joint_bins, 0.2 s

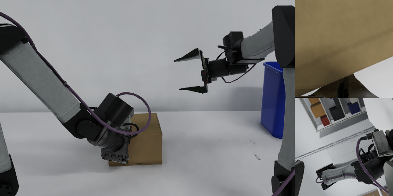R joints 5 102 77 -15 -67 69, 381 -106 257, 21 94 -25, -34 -17 -93, 87. L joints -54 88 30 14 -25 -30, 243 65 31, 72 -29 -64, -29 -95 10, 0. Camera -398 -15 464, 94 2 -35, 2 -100 0

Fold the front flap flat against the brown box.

128 128 128 128 128 128 255 127 129 128 128 127 128 0
